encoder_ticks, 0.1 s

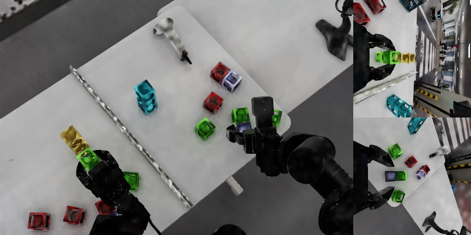R joints 27 -21 -12 -122 -65 43 -51, 322 -398 70, 47 -32 -82, -55 -83 0, 74. L joints -20 14 -56 -83 43 9 52, 529 20 95, 87 2 -49, 2 -100 0, 44. Camera 153 16 1167, 28 -23 -93, -64 -77 0
2360,1806,1907,662,1310,2541,1463,74,1821,2209,1415,1102,2540,2152,2645,44

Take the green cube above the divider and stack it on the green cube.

2350,1802,1930,705,1344,2518,1505,74,1820,2194,1412,1151,2531,2125,2621,0
